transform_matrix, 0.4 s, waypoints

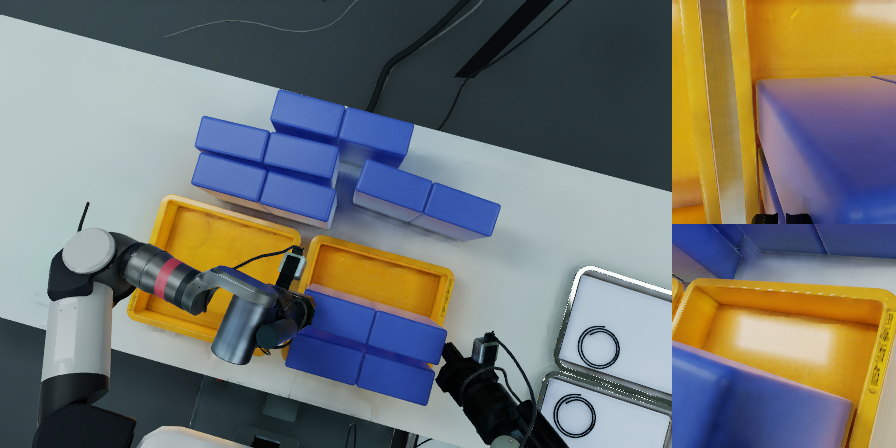R 234 -323 208, 50 53 -69, 29 -85 -44, 0. L 243 -2 221, 9 -21 -97, -3 -98 21, 0. Camera 338 -70 1269, 8 3 -100, 26 -97 -1
right matrix: 0.815 0.294 0.499 0.234 -0.018 -0.848 0.529 -0.323 0.579 -0.441 -0.686 0.208; gripper: 0.000
left matrix: 0.996 -0.033 0.087 0.243 -0.015 -0.977 -0.211 -0.002 0.092 0.209 -0.974 0.221; gripper: 0.000

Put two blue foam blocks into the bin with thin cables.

right matrix: 0.821 0.294 0.490 0.215 -0.022 -0.840 0.542 -0.315 0.571 -0.456 -0.683 0.188
left matrix: 0.996 -0.046 0.075 0.221 -0.026 -0.969 -0.245 -0.010 0.084 0.242 -0.967 0.204
